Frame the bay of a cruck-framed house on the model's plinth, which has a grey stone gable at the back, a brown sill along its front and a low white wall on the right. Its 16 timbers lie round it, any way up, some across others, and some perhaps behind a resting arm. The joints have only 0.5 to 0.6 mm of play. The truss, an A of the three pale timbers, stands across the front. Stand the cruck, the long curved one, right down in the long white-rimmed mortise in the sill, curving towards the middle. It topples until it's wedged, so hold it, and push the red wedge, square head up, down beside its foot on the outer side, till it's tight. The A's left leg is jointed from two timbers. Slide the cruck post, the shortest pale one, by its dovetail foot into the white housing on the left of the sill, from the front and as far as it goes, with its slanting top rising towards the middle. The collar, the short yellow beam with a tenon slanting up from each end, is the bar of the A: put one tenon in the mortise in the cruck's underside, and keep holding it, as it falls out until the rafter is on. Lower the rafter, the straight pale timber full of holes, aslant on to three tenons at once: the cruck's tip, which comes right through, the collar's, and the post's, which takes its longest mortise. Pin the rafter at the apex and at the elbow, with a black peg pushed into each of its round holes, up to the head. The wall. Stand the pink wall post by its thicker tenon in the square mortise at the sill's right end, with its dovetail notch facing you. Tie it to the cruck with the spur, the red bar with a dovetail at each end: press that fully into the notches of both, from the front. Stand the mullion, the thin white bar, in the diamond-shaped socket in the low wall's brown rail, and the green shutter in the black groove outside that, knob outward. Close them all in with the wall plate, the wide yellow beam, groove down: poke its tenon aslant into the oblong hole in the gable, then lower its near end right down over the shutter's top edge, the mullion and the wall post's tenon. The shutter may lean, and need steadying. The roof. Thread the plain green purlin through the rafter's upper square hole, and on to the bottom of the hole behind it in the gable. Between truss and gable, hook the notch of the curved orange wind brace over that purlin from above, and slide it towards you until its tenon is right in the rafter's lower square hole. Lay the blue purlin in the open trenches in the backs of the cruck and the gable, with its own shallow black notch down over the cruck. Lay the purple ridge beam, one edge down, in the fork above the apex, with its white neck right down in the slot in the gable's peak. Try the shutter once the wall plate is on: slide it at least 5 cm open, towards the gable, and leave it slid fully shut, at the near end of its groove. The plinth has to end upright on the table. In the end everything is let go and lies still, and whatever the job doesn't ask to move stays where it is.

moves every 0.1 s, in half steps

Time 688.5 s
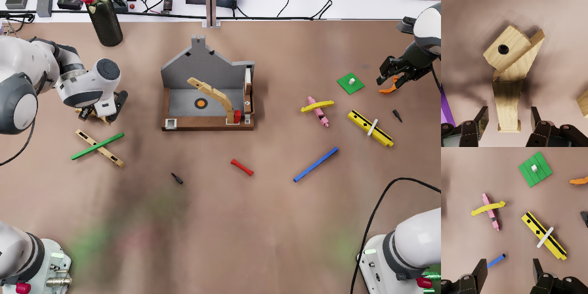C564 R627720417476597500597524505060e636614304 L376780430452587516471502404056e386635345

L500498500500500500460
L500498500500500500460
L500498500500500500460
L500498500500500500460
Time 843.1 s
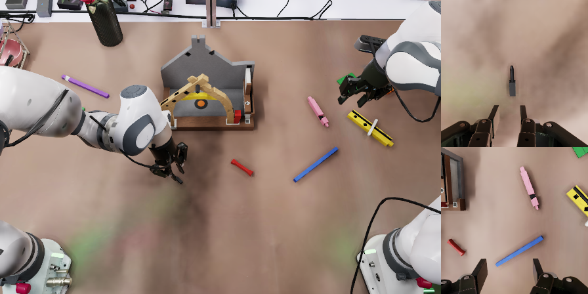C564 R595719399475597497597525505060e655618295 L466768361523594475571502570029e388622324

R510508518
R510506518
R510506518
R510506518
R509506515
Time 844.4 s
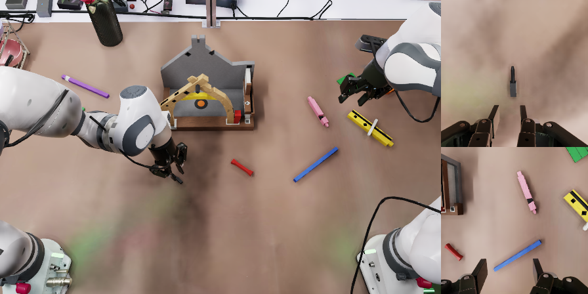C564 R596721401475597499597525505060e653617295 L466768361523594475571502570029e388622324

R500496500
R500496500
R502496501
R500496500
L503514499501500498513
L504530498501500498513
L506544494500500500513
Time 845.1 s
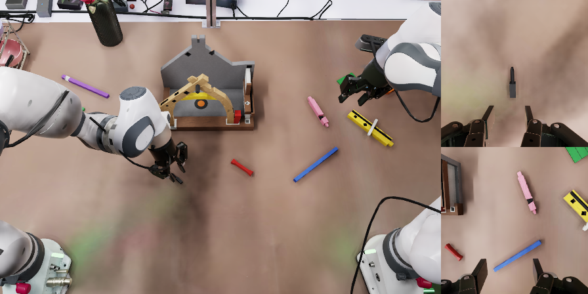C564 R596721401475597499597525505060e653617295 L466769361523594476571501570042e388623324

L509550494
L512550496
L513546499
L512540500
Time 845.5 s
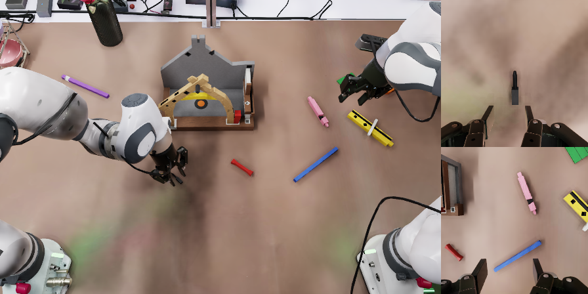C564 R596720401475597500597525505060e653617295 L466775359522594476571501571042e390625327

L512530503
L514526504
L514526504
L516526505
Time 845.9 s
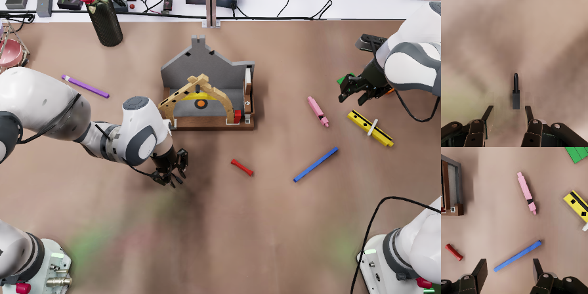C564 R596720401475597500597525505060e653617295 L466777358522595476570501571042e391626329

L515526507
L515524507
L515524507
L514520509
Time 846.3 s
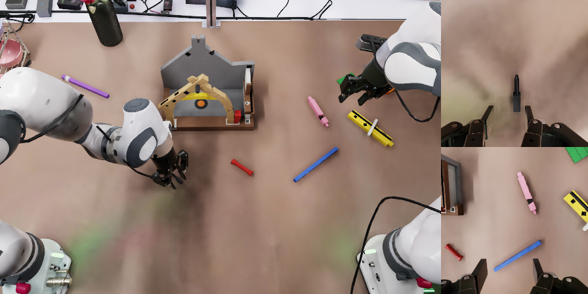C564 R596720401475597499597525505060e653617295 L466778358522595476570501571042e392626330

L514518509
L515516510
L515514510
L515514510
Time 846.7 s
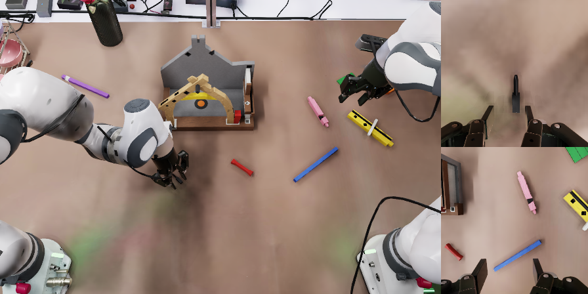C564 R596720401475597499597525505060e653617295 L467779358522594476570501571042e392627330

L512514507
L507512507
L502508504
hold
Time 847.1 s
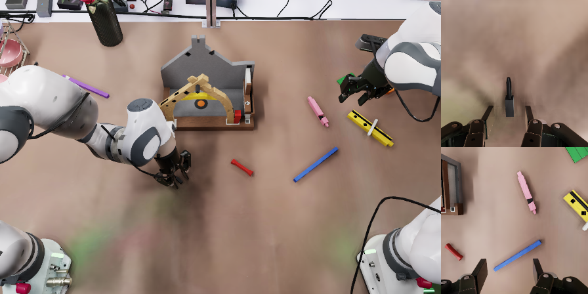C564 R596720401475597499597525505060e653617295 L468781359523594475571502570042e393629333

L498496499
L498494499
L497492498
L497494498
L496494500
L496494500
L496494500
L496494500
L496490500
L494488499
L494490499500500500460
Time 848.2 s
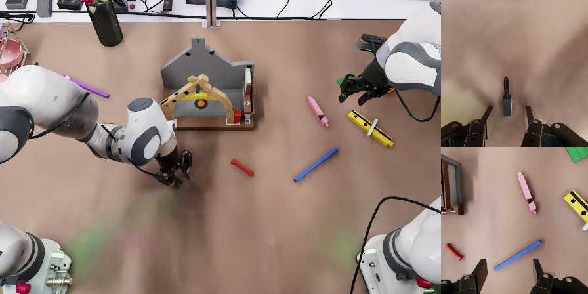C564 R596720401475597499597525505060e653617295 L469781360523594475571501570042e393629333

L493492496500500500460
L492496495499500502460
L491498492499500502474
L491498492499500502489
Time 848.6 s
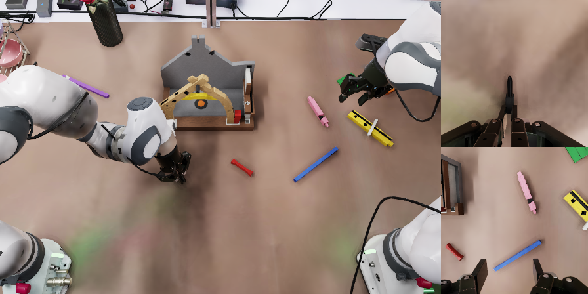C564 R596720401475597499597525505060e653617295 L469780360523594476571501570009e393628332

L491498492499500502491
L493498493499500502491
L494496494498500499491
L497496498
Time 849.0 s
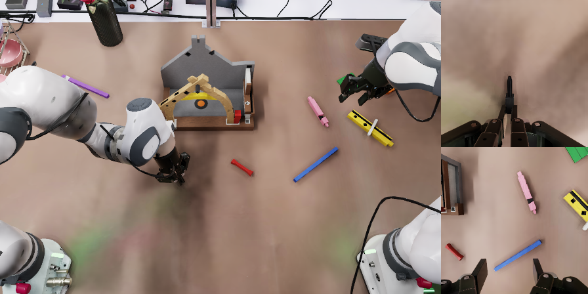C564 R596720401475597499597525505060e653617295 L468780359523594475571501570009e393628332

hold
hold
hold
hold
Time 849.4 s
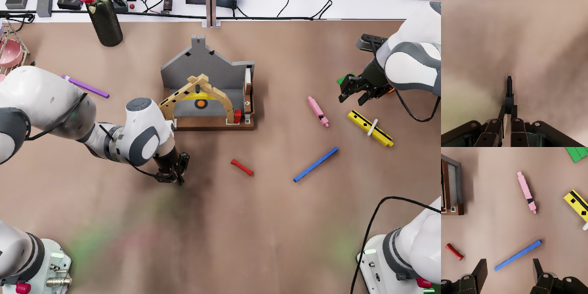C564 R596720401475597499597525505060e653617295 L467780359522594475572501570009e393628331

hold
L504500498
L505500496
L505502496
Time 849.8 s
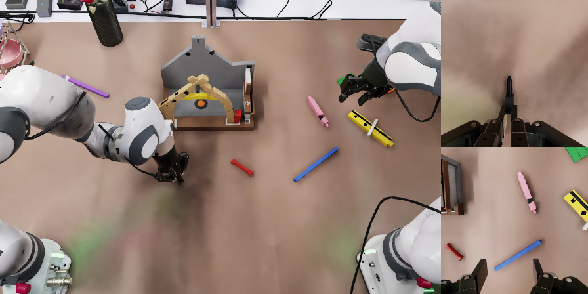C564 R596720401475597499597525505060e653617295 L467780359523594475571501570009e392628332

L504502498
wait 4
R491474504 L502486501
R483446508 L502472501
R464426513 L502460501
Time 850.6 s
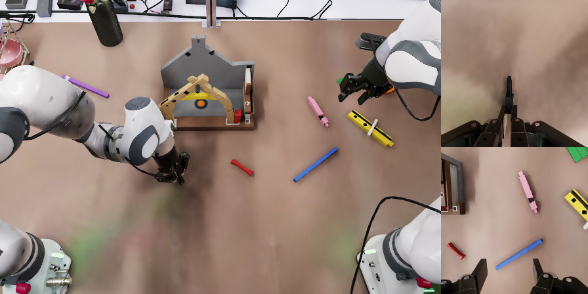C564 R595717401475597499597525505060e653617295 L468779359523594475571501570009e392627331

R447416521503498499500 L500452500
R438420523 L500450500
R428432524508492498500 L495442497500502500491
R421444524512488496500 L490434494501506498491
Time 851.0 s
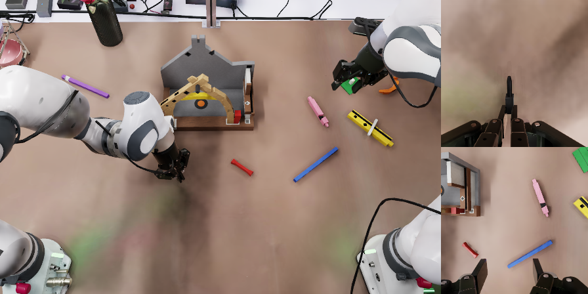C564 R586705403475597502597525508060e653617295 L468772359524594474572501569009e390624327

R417454523516484493500 L484428492500508496491
R437470522513486491500 L483440494500508496491
R436478526516486489500 L473432490501510494491
R430484532520484487500 L465424485503512492491
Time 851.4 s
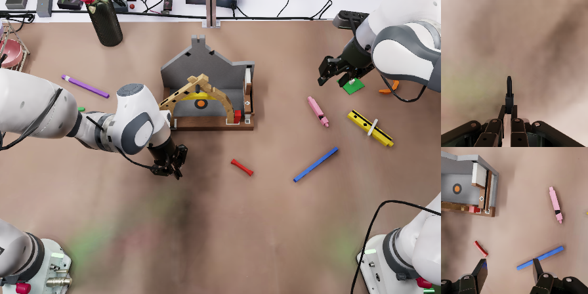C564 R574698402475597506596524517060e652617295 L467764358526592472575499566009e386620320

R420484537524480484500 L460412482504514490491
R436492538521484485500 L462426485504512493491
R432498537522484483500 L456422484504512493491
R431502539525482483500e436486526 L451420484504514490491
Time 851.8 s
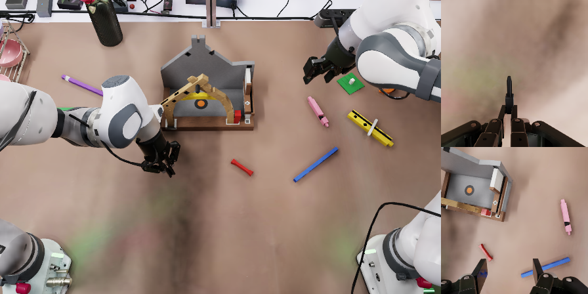C564 R563695401476596512594519528060e649616296 L462753356528591470580495560009e381616309

R420502537528480482500 L445414482503516488491
R434504537524484484500 L453430489504510490491
R431508535525482483500 L448428493506512487491
R427510534527480484500 L444428495507516481491
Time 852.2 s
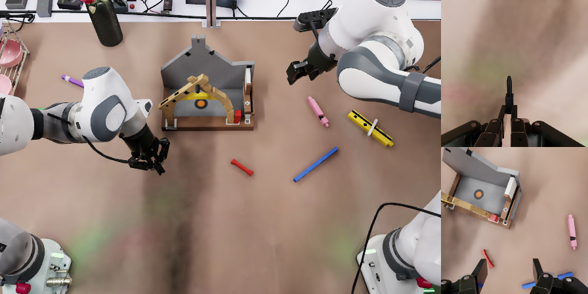C564 R552693401479595521592512538060e645615297 L456743354532589468584489554009e376614297

R419512532530478483500 L438424497507520478491
R407516524530476483500 L443436512508520476491
R400520520531474481500 L452450520510518476491
R403520519530476483500 L465464525510516476491
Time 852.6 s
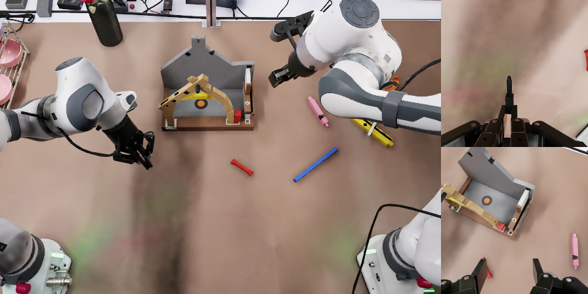C564 R540693399480593531587501550060e640614298 L448735355539586468587476543009e371614289

R401526518531474484500 L479484537510518476491
R401528515531474484500 L491498549510518473491
R406530514528474485500 L498504556509516475491
R406536510528474485500 L513520570509516475491
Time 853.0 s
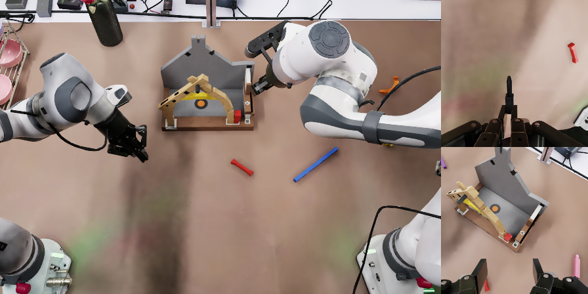C564 R527694397481589542580489560060e634614300 L446734360548582469586462533009e370614291

R408538508528474485500 L524532586510516476491
R407540505528474485500 L535540602512518474491
R407546501528474485500 L542544614513516475491
R408550499527474486500 L545548620513514475491
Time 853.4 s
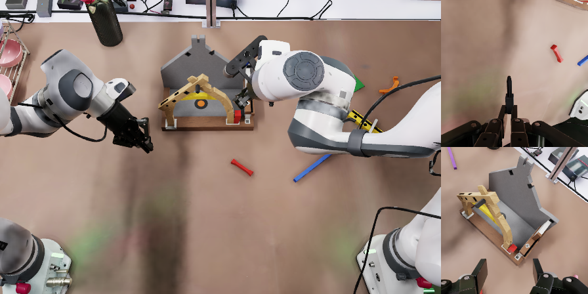C564 R516697394480583551571476566060e628614301 L449737370556577470583448521009e372614302

R409552497527474486500 L547548621513514475491
R427546504521480489500 L535540598511510483491
R426552501521478489500 L530536595510508485491
R419560497524474489500 L526530594512508484491
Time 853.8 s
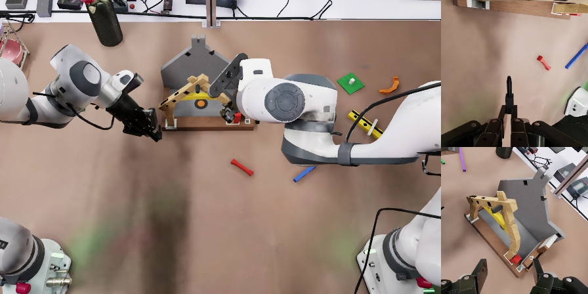C564 R507701391478578559563466570060e623614303 L454742382562572471578438513009e376617316

R419564494525474487500 L522526592515506484491
R417578486525472487500 L516522583513506487491
R415586485525472487500 L511522573509504489491
R416592483525470487500 L507520564507502493491
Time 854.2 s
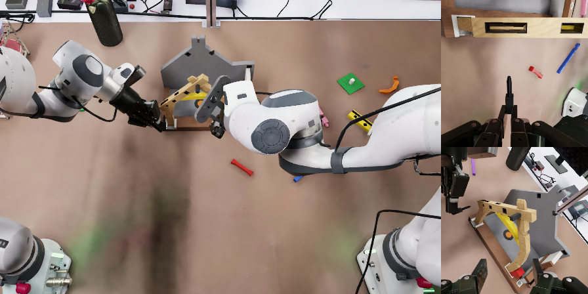C564 R498707387474570566553453571060e616615306 L455743390567569473573432505009e377620323

R421602486519474488500 L505516555
R428604490514480490500 L503514547
R437602496511484490500 L504514543
R445592501508486491500 L503514537
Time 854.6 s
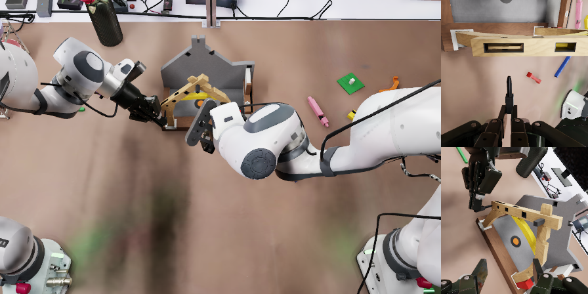C564 R491718383470566569546446571060e608617309 L456743395568569475572430504009e377621326

R457572504505490492500 L502514530
R465562514504492493500 L501514524
R469556519503494495500 L499514521
R475556522503494495500 L499514521
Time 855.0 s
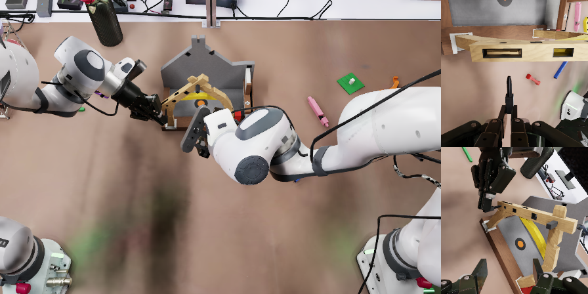C564 R488723383469565569544445571060e603619312 L456743396568569475571430504009e377621327

R477558521501494494500 L497514519
R479558522501496494500 L499514516
R479556522501496494500 L501512510
R479556522500496496500 L501508503
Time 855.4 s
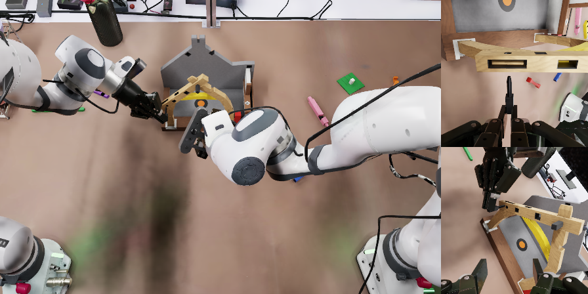C564 R486726384470565569544445571060e600620313 L456745399569568475571430506009e378623330

R482556522500494496500 L501504498
R483552520501494494500 L499500494
R485548516501494494500 L497498493
R486542515500494496500e473518528 L496498495
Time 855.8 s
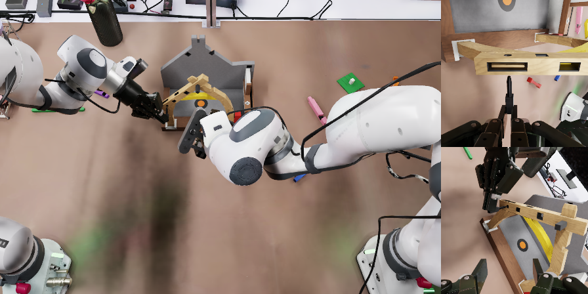C564 R486728385470565570544445571060e599621314 L457745399568568474571430505009e378623331

R487540513500494496500e474516526 L495496497
R489538514500496496500 L495496497
R490538515500496496500 L497496498
R490536512 L498494496
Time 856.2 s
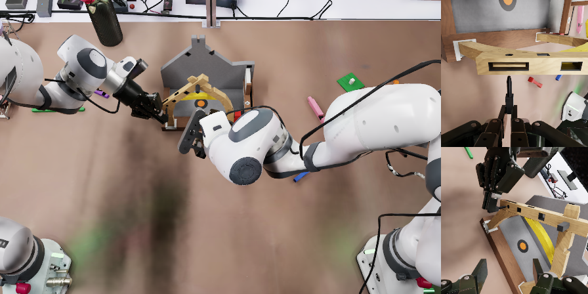C564 R485730386469565570542444571060e597622316 L456746399568569474572430504009e378623331

R491530506 L498494496
R493516503 L498494496
R496504500 L498494496
R499494497 L498496496
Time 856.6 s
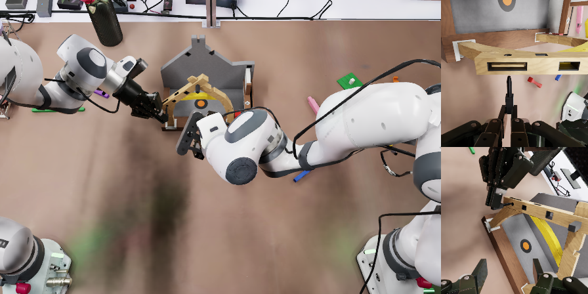C564 R484733387470566569541444571060e595624318 L456745399568569474572430504009e378623331

R502492497 L498498496
R505494496 L498500496
R507494497 L499502494
R507494497 L499502494
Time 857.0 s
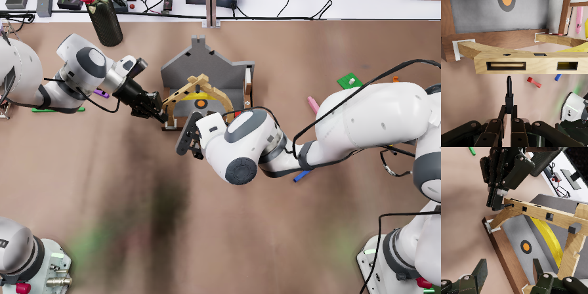C564 R483733387469565569541444572060e595624318 L456745399568569474572431505009e378623330

R508494498 L498502496
R508494498
R508494498
R508494498
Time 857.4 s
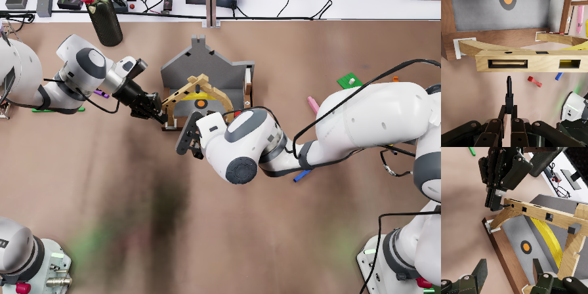C564 R483733387469565569541444572060e595624318 L456745398568569474572431505009e378623330

R508496498
R508498498
R508500498
R506502499
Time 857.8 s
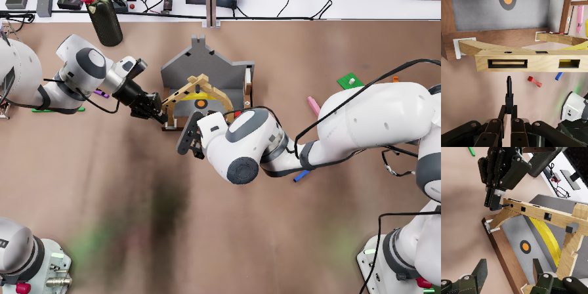C564 R484732387469565569541444572060e595623317 L456745398568569474572431505009e378623330

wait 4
L501502503
L501502506498502499491
L500504507
L502504508497504501491
L503504511
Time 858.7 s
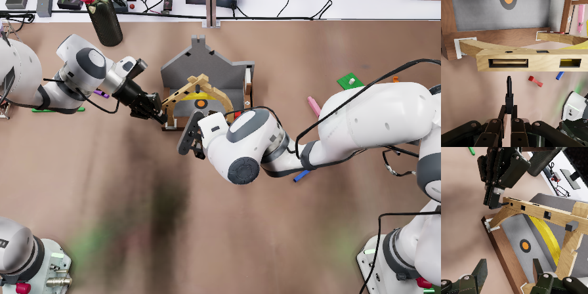C564 R484732387469565569541444572060e596623317 L456745398567569474572431504009e378623330

L505504515494504499491
L507502516495504497491
L507502516495502497491
L508506517
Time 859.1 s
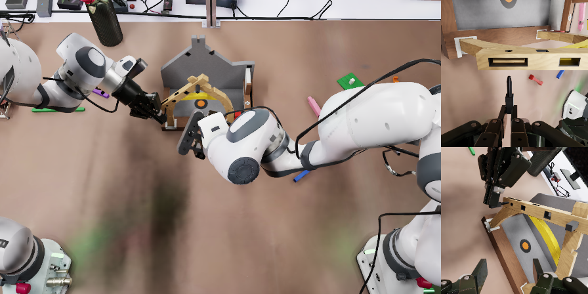C564 R484732387469565569541444572060e596623317 L455744398567569473573431504009e378623330

L507508516
L507508516
L507508516
L506508513
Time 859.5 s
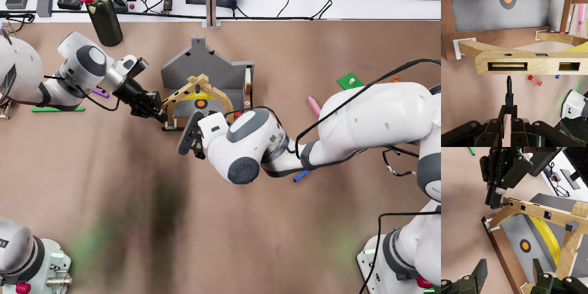C564 R484732387469565569541444572060e596623317 L456745399567568472572431505009e378624332

L504506509
L502502504
hold
L499496497
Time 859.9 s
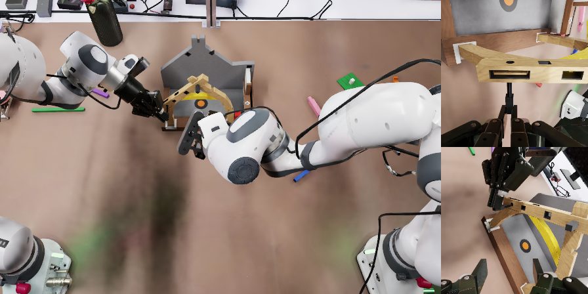C564 R484732387469565569541444572060e596623317 L457746400568568471572431505009e378625334

L499494494
L499496494
L499496494
L499496494
L499496494
L499496494
L499496494
L498494496
L496494495502502501491
L496496495
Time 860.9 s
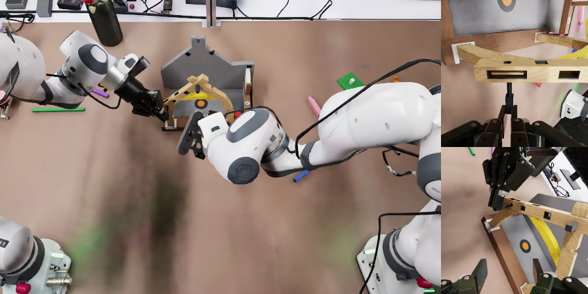C564 R484732387469565569541444572060e596623317 L457745400567568471572431504009e378625333

L496498495
L496500495
L496502495
L496502495
L498502496
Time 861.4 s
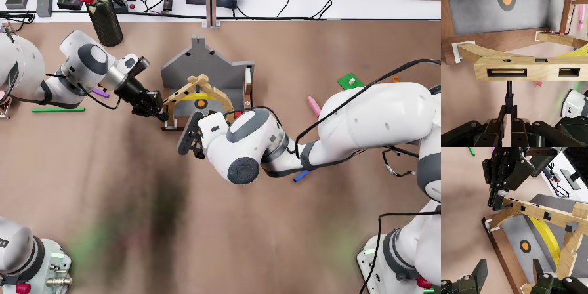C564 R484732387469565569541444572060e596623317 L456745400567568471572431504009e378624333

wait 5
L502500501
L500500504
L500500507
L501500510
L500500514
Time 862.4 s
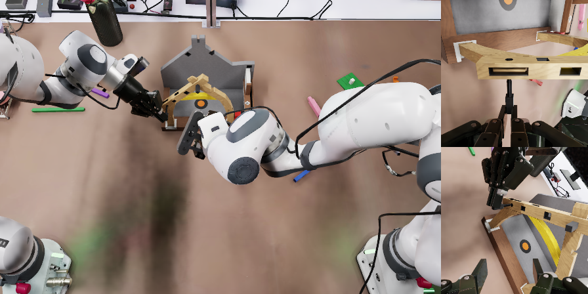C564 R484732387469565569541444572060e596623317 L456745400567568471572431504009e378624333

L503500518
L504500524
L505500522
L506500520
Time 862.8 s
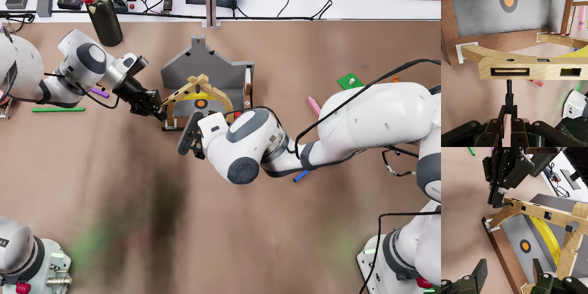C564 R484732387469565569541444572060e596623317 L455745401567569471572431504009e378624333

L508500517
L509502515
L509502515
L508504514
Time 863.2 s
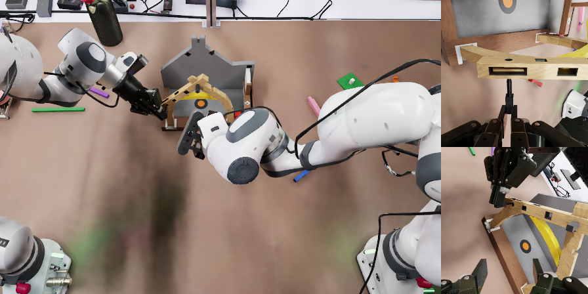C564 R484732387469565569541444572060e595623317 L455744401567568471572431504009e378624333

L506506513
L505508510
L503508511
L503506511
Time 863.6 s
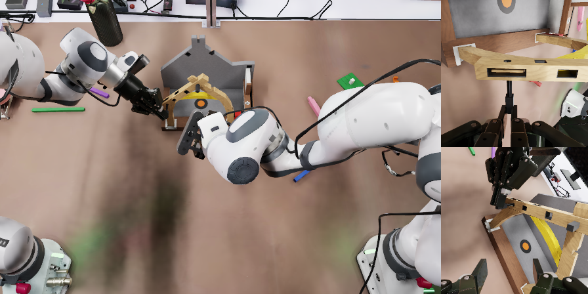C564 R484732387469565569541444572060e595623317 L456745402567568470572431504009e378625334

L501504510
L499502506
hold
L499500494
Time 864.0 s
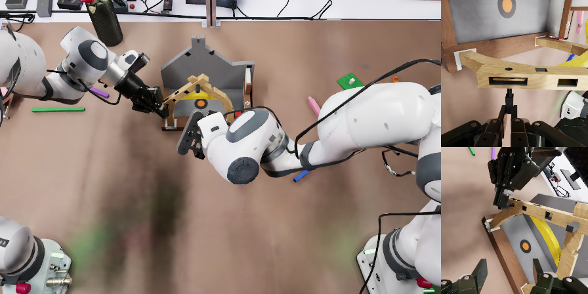C564 R484732387469565569541444572060e595623317 L456745404567568471572431504009e378626336

L500500493
L500500493
L500500493
L500500493
L500500493
L500500493
L500500493
L498500496
L498498499
L499500502
L497500505
L498500511
L498500515500502500491
L497500519
L498500525500504500491
L498500529
L499500532
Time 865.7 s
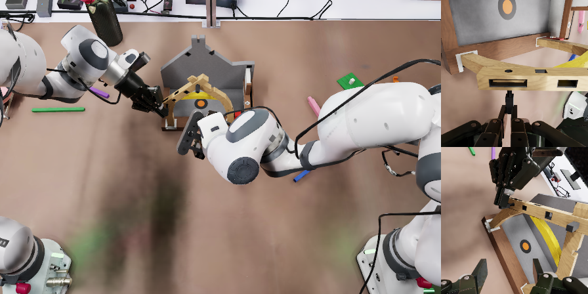C564 R484732387469565569541444572060e595623317 L456745404566569471573431502009e378626336

L500502533
L501500536
L500500531
L500500526
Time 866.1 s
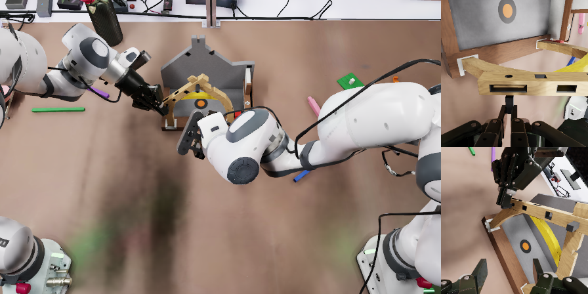C564 R484732387469565569541444572060e595623317 L456746406566569471573431501009e379627337

L500500523
L500500523
L501500522
L500500519
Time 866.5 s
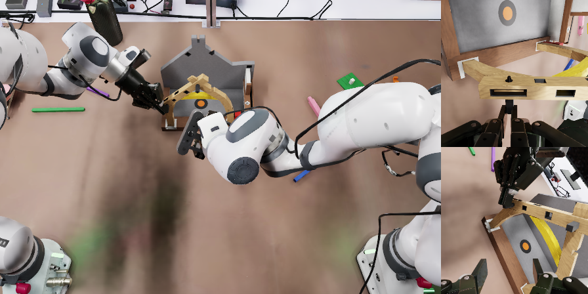C564 R484732387469565569541444572060e595623317 L456746408566569470573431502009e379627338

L500500514
L500500507
L501500506
L501500506
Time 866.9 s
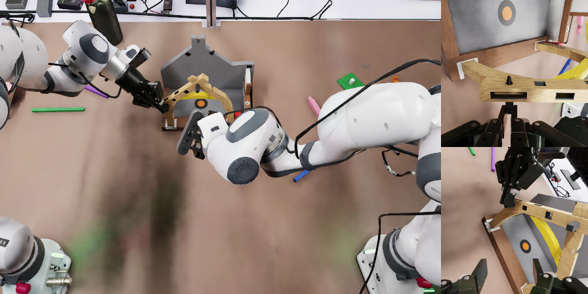C564 R484732387469565569541444572060e595623317 L456745408566568468572431503009e379628340

L501500506
L501500506
L501500506
L501500506
L501500506
L501500506
L501500506
L501500503
L500500500
L500500500503500499514
L500500500503500499512
L500500500503500499512
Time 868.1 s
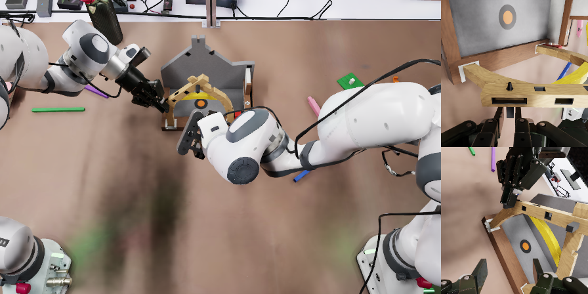C564 R484732387469565569541444572060e595623317 L456745410566569471572431502019e379628340

L501500491
L503502481
L501502479
L501502479
